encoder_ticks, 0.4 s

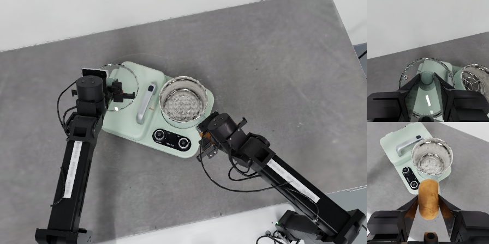R joints 33 83 78 -52 2 6, 320 -112 195, 44 22 -87, 45 -89 1, 44. L joints -17 109 105 -35 0 0, 526 150 240, 73 -21 -65, -27 -96 0, 30. Camera 123 12 1120, 26 -5 -96, -20 -98 0
2426,2994,2938,1451,2073,2114,44,1853,3283,3245,1645,2049,2045,30

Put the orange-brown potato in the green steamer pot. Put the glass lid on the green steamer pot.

2372,3293,3310,1376,2033,2057,0,1853,3283,3245,1645,2049,2045,0
